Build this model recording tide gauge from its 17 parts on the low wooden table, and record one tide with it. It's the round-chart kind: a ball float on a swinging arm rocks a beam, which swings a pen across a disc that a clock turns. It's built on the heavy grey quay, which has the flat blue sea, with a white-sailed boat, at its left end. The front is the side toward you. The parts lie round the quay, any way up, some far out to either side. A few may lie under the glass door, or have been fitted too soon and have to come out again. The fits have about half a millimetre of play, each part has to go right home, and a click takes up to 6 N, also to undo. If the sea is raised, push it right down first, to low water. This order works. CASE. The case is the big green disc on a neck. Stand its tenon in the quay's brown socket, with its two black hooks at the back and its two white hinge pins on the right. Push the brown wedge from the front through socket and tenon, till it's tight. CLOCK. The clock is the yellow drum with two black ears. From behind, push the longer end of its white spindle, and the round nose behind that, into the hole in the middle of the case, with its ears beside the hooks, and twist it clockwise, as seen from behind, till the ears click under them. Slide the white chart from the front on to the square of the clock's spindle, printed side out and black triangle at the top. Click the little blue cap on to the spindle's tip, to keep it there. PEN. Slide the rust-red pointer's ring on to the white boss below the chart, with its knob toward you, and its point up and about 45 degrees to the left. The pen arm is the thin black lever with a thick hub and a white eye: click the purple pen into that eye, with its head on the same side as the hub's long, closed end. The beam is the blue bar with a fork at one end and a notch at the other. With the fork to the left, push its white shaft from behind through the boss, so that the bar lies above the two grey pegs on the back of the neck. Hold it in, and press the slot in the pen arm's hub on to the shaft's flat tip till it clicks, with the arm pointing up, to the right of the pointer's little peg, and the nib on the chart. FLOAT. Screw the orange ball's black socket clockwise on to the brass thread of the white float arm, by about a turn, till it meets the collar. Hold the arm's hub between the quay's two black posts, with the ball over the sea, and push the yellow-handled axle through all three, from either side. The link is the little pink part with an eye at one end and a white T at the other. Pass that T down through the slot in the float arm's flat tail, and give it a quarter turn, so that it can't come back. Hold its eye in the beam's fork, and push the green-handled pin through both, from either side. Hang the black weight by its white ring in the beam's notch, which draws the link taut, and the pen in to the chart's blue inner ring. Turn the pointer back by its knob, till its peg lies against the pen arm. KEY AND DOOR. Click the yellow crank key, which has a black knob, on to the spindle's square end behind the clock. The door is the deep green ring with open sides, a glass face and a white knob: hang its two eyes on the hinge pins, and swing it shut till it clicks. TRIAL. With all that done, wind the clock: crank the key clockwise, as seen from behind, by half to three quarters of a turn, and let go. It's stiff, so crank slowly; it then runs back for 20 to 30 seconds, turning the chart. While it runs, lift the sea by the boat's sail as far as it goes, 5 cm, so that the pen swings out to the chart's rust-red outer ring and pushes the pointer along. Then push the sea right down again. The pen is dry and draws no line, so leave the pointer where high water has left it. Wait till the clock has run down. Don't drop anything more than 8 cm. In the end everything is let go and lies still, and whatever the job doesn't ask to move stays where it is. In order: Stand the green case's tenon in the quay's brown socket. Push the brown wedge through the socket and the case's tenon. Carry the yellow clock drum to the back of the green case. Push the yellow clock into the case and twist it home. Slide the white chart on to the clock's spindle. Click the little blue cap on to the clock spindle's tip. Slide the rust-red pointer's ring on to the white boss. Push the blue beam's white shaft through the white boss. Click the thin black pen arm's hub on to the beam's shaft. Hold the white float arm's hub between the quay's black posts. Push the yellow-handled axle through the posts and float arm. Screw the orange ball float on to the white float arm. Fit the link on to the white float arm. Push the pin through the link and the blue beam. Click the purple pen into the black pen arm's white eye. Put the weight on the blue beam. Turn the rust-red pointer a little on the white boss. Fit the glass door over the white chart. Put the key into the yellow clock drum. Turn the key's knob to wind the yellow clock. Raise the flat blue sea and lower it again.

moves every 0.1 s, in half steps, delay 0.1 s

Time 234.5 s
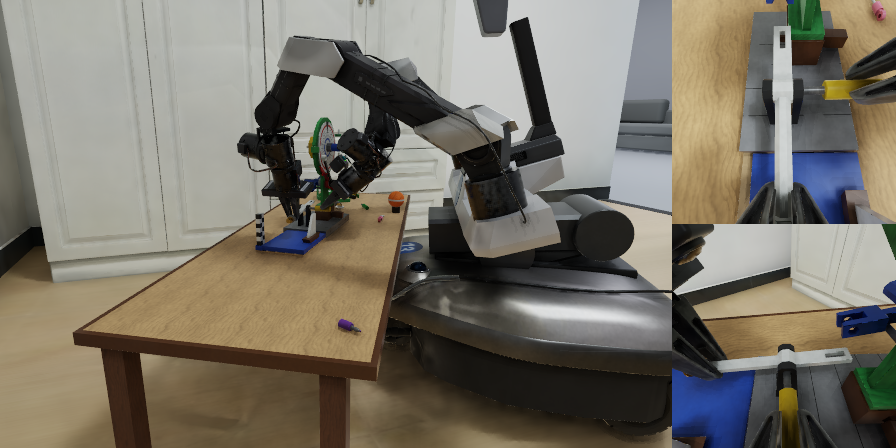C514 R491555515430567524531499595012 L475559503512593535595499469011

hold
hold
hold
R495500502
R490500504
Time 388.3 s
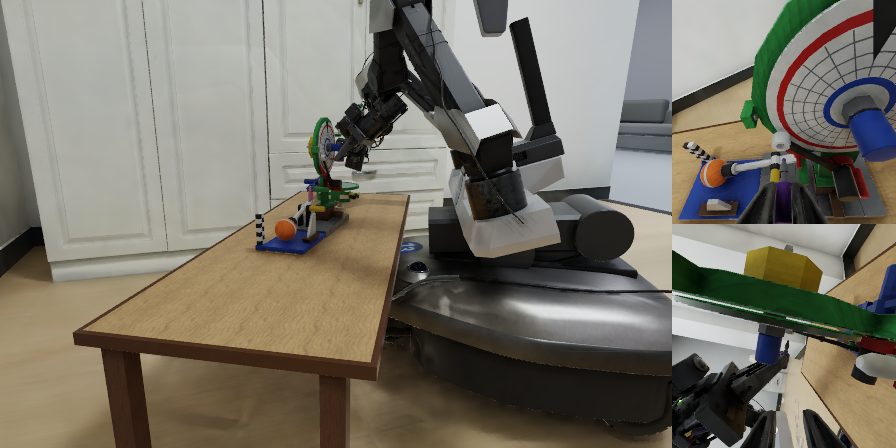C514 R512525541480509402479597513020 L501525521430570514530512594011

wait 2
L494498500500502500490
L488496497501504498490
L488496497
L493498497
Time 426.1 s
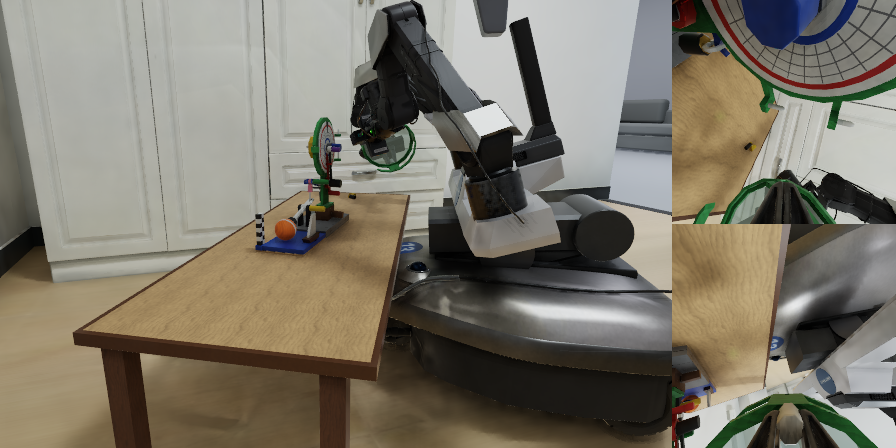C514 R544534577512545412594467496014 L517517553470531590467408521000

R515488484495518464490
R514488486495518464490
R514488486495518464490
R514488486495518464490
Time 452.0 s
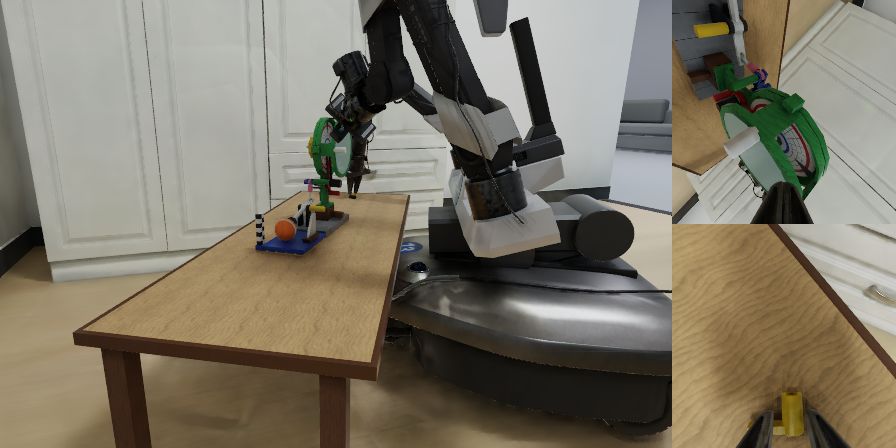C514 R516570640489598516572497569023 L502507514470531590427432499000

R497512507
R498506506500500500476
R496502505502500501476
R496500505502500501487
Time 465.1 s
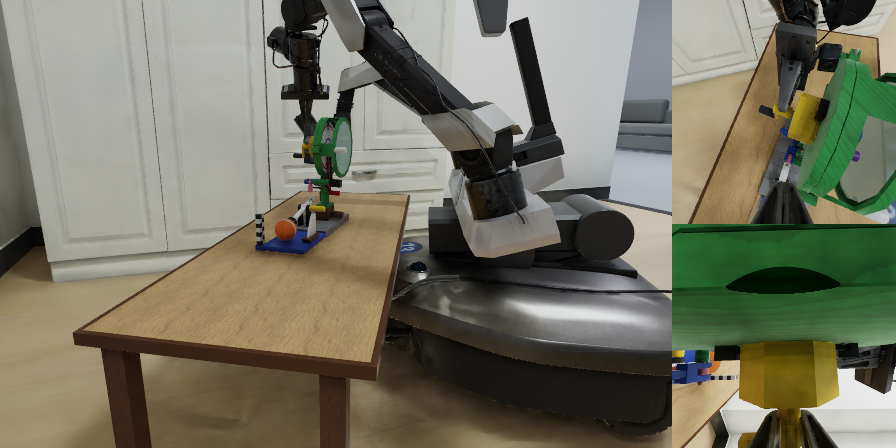C514 R481519541486500401501400499013 L482505521498591542600500506000

hold
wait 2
R500500500
R502500501504500500490
hold
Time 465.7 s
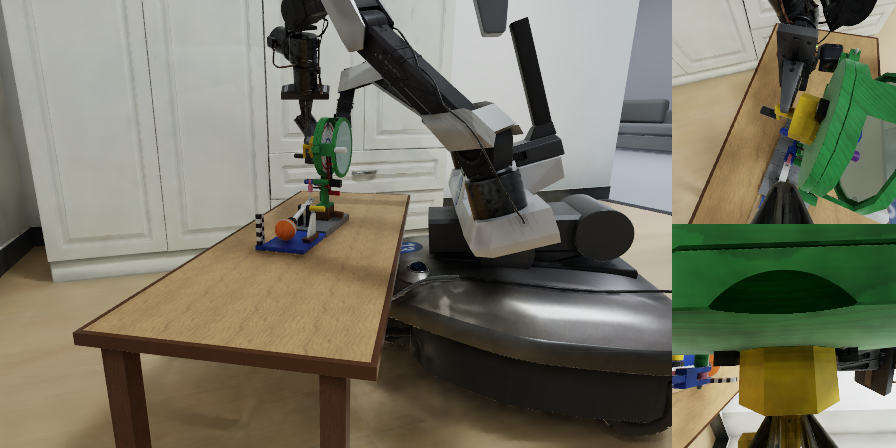C514 R482519541486501401501400499014 L482505521498591542600500506000

R502498501
R503498499498500499490
R503500499496500500490
R503502497495500502490
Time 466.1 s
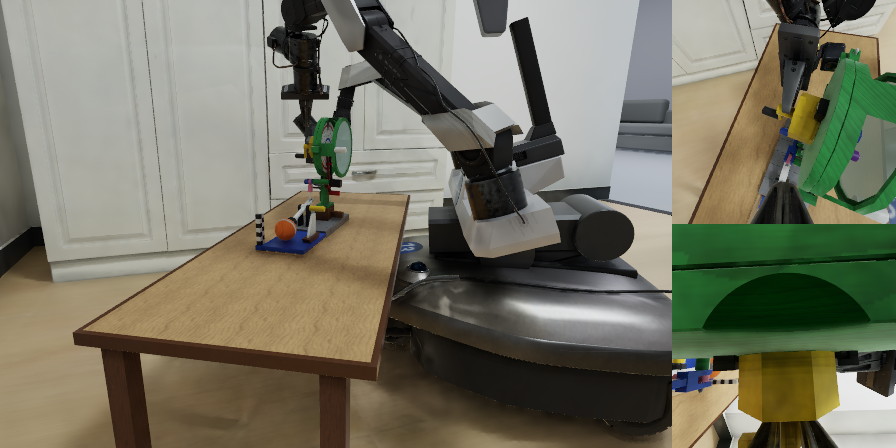C514 R483519540486501401498400499014 L482505521498591542600500506000

R505502498494500504490
R506504496
R506506496
R507504499
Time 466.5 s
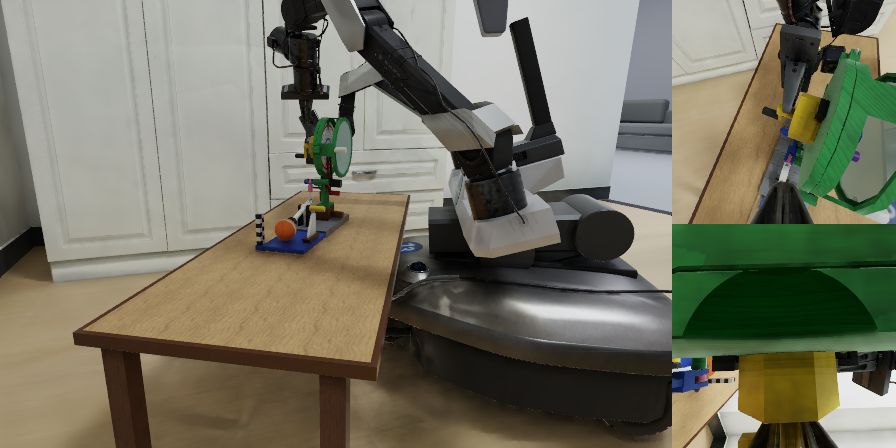C514 R483519540485498401501400501013 L482505521498591542600500506000

R507500499500498500490
R505498498503498499490
R507498499
R508498497
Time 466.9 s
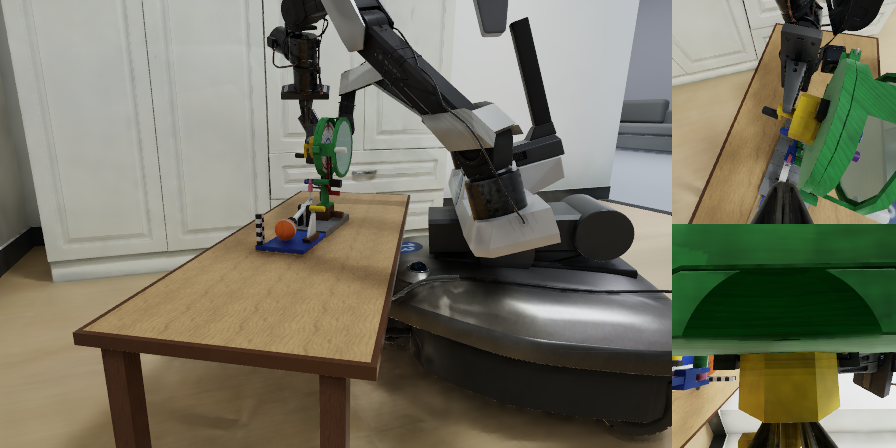C514 R483519540485500401501400500013 L482505521498591542600500506000

R508498497
R508500497
R508500497
R508500497
R506500496
R506500496
R506500496
R506500496
R506500496
R505500498
R505500498
R505500498
R505500498
R498500499500500500490
R490502503501502498490
R492502503501502498514
R492502503500502500509
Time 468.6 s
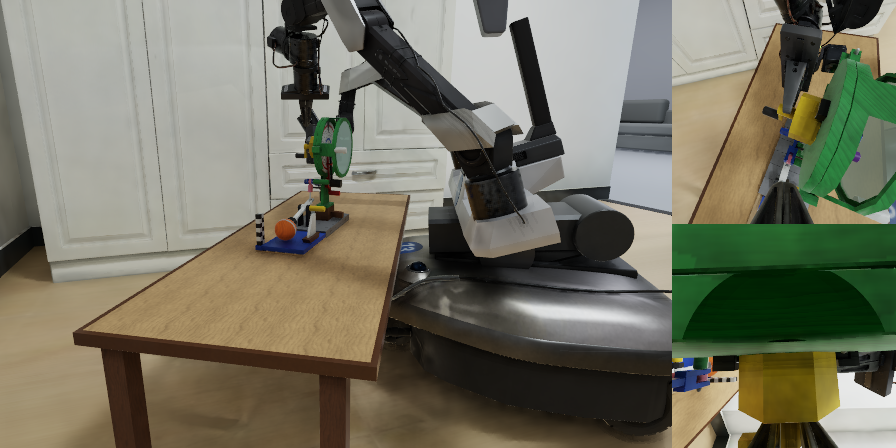C514 R483519540485500401500400500014 L482505521498591542600500506000

R492502503499502502506
R488502504
R487502506503506503500
R487502506503506503500
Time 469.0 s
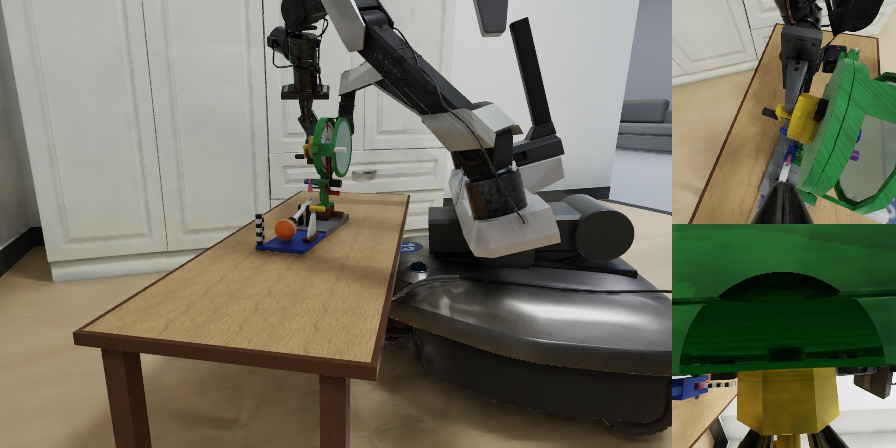C514 R483519540486499401499400501022 L482505521498591542600500506000

R491500505
R494500504
R494502526504504501500
R494504547507508503500
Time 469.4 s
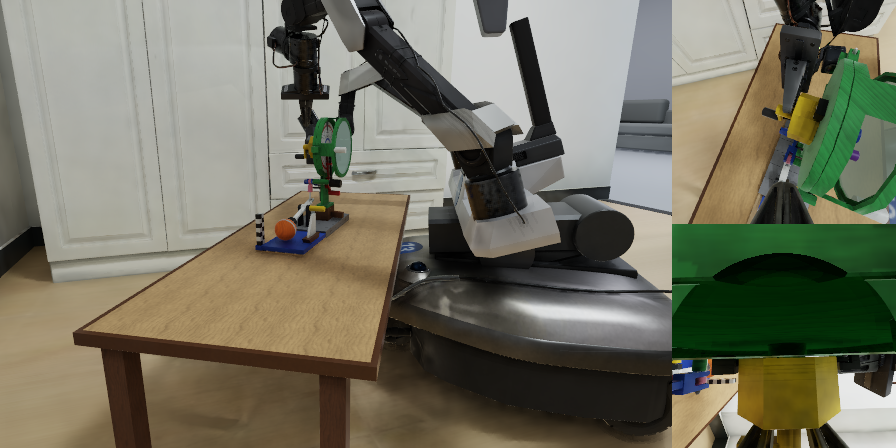C514 R483520540485500401500400500022 L482505521498591542600500506000

R481514548513518499500
R471524540520526497500
R474532528520528493500
R478534523519530486500
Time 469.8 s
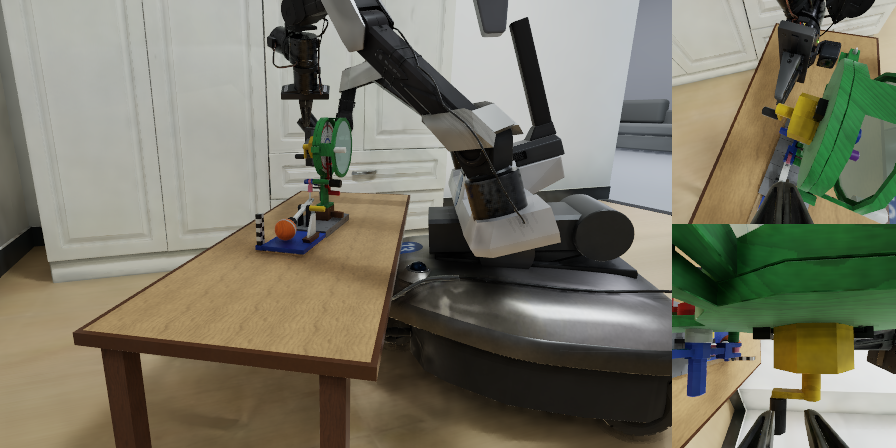C514 R479524548473510404498401490022 L482505521498591542600500506000

R481540525517530483500
R484540528518530481500
R489540532518530481495
R493540534518530481495
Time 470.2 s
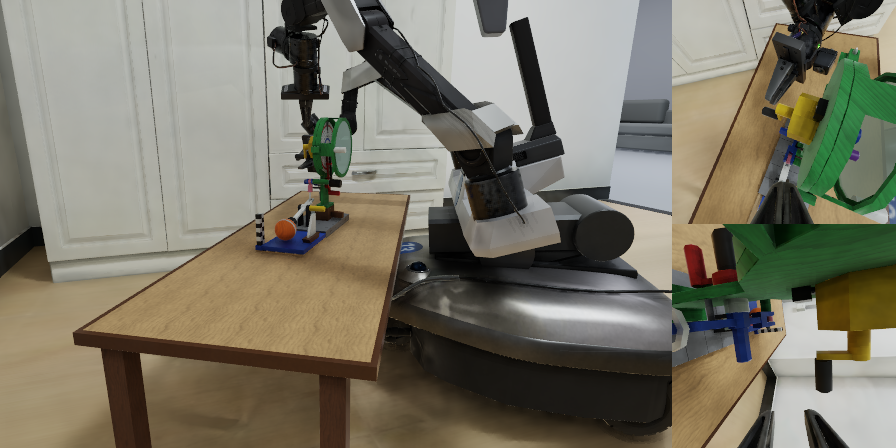C514 R475533552455527415482404479021 L482505521498591542600500506000

R497540535517530479500
R501540535515530478500
R507538537513530477500
R513540538511530477500
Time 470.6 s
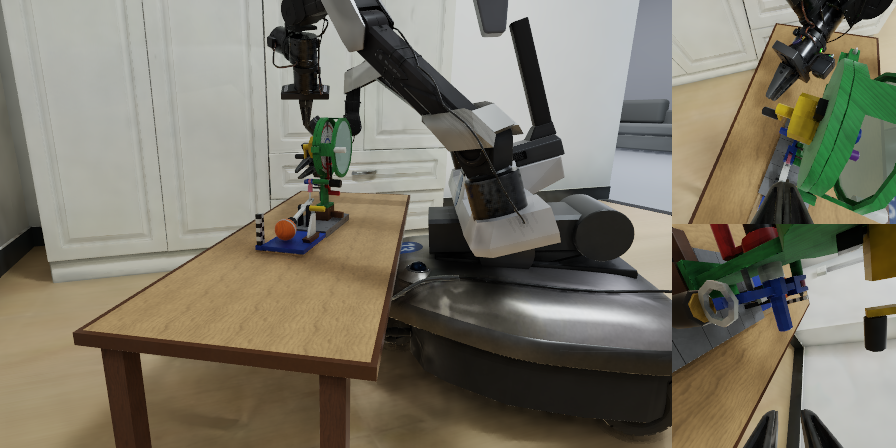C514 R474542559444544430463411474017 L482505521498591542600500506000

R516538541511530478500
R518538542513530479500
R522538543513532479500
R523536544513532479500
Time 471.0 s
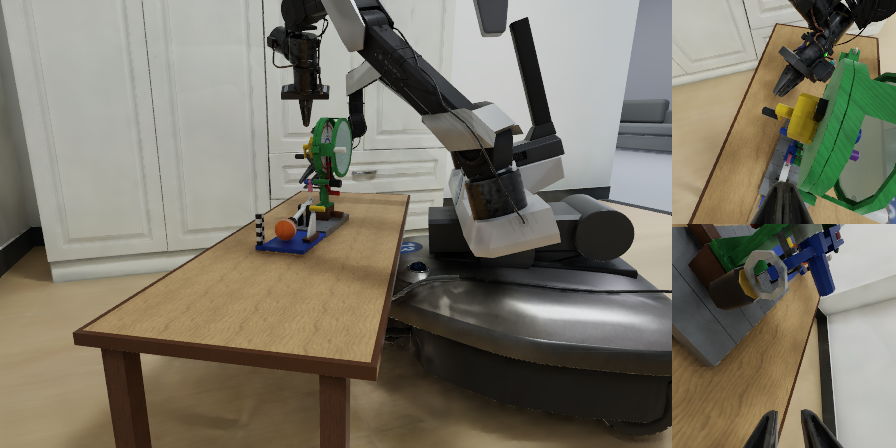C514 R476551567439559447443421477017 L482505521498591542600500506000

R528534543514532480495
R530532544516532481495
R535530542516530481500
R536528540516530483500
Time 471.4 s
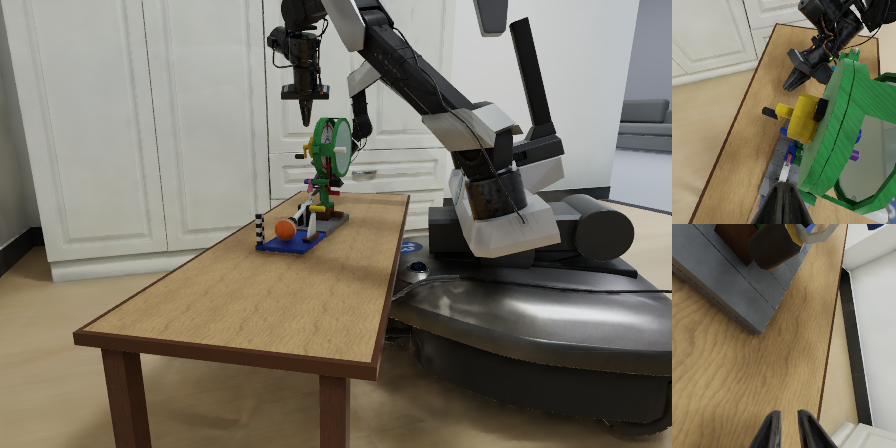C514 R482559577439573469428433484013 L482505521498591542600500506000

R540526540517530483500
R545526539517530483500
R546520540519530484500
R548518543519530484500
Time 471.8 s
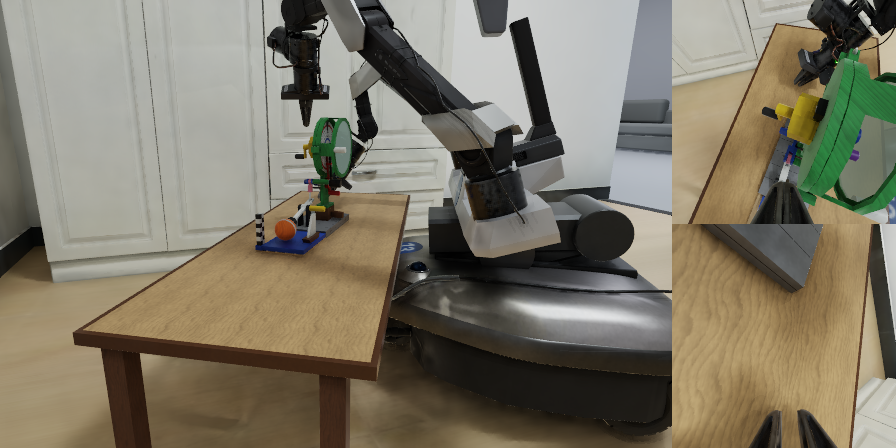C514 R490565586444583493417444494013 L482505521498591542600500506000

R549512543520530487500
R553510545522530487500
R554506543522528487500
R547502538521524491500
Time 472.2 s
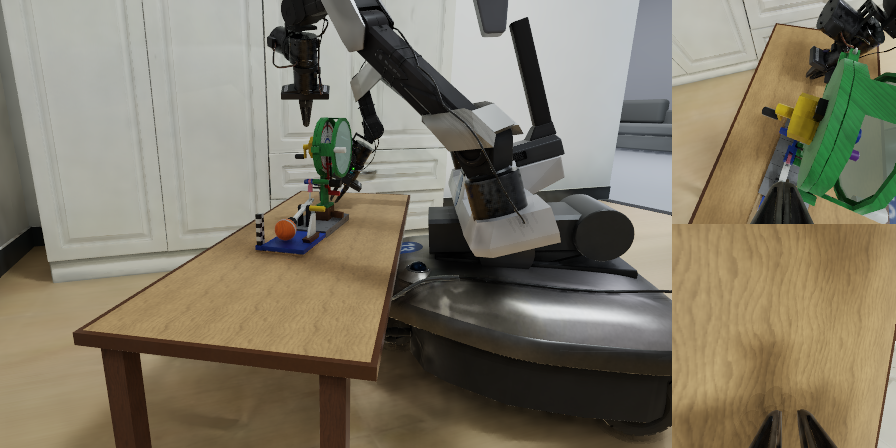C514 R499568596454587518412453505013 L482505521498591542600500506000

R533498524513516494500
R530500516513512494495
R530500516516510493495
R530502510514508493500
